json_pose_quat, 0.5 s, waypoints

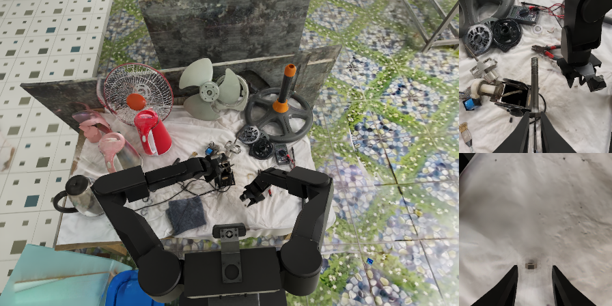R 371 -96 22, -29 47 -84, 84 54 1, 34. L 445 23 273, 29 -58 -76, -93 -35 -9, 11. Camera -92 1 1385, 49 -2 -87, -6 -100 -1
{"right": {"position": [0.371, -0.096, 0.022], "rotation": [0.247, -0.459, -0.842, -0.141], "gripper": 0.034}, "left": {"position": [0.445, 0.023, 0.273], "rotation": [0.161, 0.762, -0.549, 0.304], "gripper": 0.011}}

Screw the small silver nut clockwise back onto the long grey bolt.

{"right": {"position": [0.365, -0.095, 0.016], "rotation": [0.251, -0.456, -0.843, -0.137], "gripper": 0.036}, "left": {"position": [0.445, 0.024, 0.273], "gripper": 0.000}}
